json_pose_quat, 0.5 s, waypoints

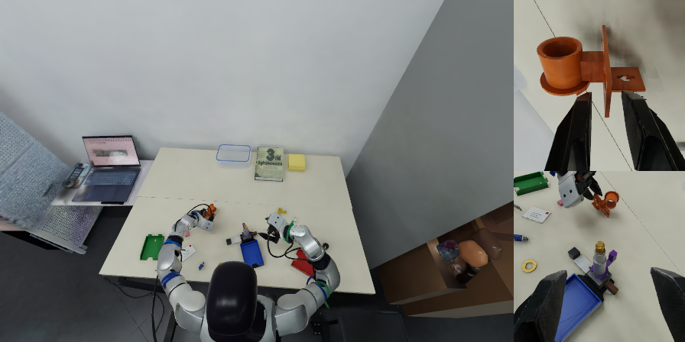R 300 -66 217, 38 78 -50, 90 -43 1, 60. L 434 233 56, 62 -14 -77, -64 48 -60, 19. Camera -48 -63 1021, 62 3 -79, 2 -100 -2
{"right": {"position": [0.300, -0.066, 0.217], "rotation": [0.263, -0.732, -0.463, -0.426], "gripper": 0.060}, "left": {"position": [0.434, 0.233, 0.056], "rotation": [0.254, -0.460, 0.821, -0.225], "gripper": 0.019}}

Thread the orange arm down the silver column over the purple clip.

{"right": {"rotation": [0.262, -0.732, -0.463, -0.426]}, "left": {"gripper": 0.000}}
